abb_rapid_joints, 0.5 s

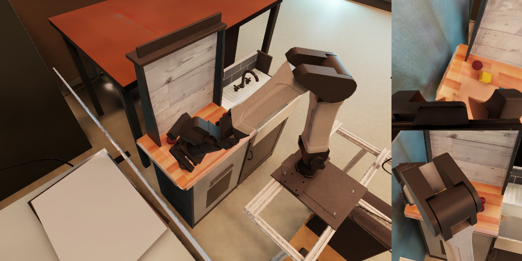R joints 47 103 47 6 18 20, 293 259 57, 64 24 -73, 34 -94 -1, 59. Camera -52 532 735, 48 -43 -76, -67 -74 0
MoveAbsJ [46.9,102.8,47.3,5.5,17.7,20.5], vmax, fine, tool0;
g_MoveTo 59.3;

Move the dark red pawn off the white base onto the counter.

MoveAbsJ [48.6,84.5,46.6,-8.0,18.8,21.7], vmax, fine, tool0;
g_MoveTo 56.6;
